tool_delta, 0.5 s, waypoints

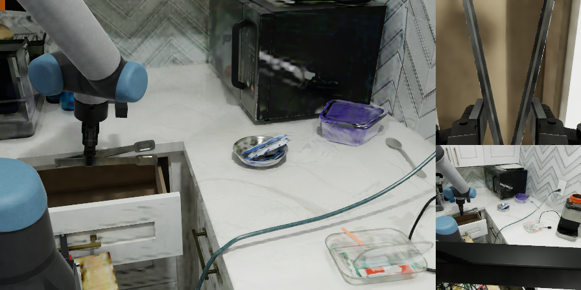R -310 532 944, -17 98 3, 22 7 -97, 31. Camera 813, 0 47 88, 100 0 0

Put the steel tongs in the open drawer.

R494502512499499501469
